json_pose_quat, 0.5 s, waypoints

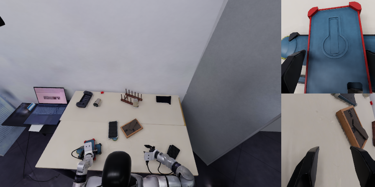R 249 -129 87, 54 68 -49, 72 -8 68, 44. L 264 304 35, 69 31 -66, 28 -95 -16, 82. Camera -101 -68 1036, 70 -3 -71, -2 -100 2
{"right": {"position": [0.249, -0.129, 0.087], "rotation": [0.001, 0.534, 0.679, 0.504], "gripper": 0.044}, "left": {"position": [0.264, 0.304, 0.035], "rotation": [0.130, -0.905, -0.096, -0.393], "gripper": 0.082}}

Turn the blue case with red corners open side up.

{"right": {"gripper": 0.045}, "left": {"position": [0.264, 0.309, 0.029], "rotation": [0.056, -0.902, -0.128, -0.408], "gripper": 0.083}}
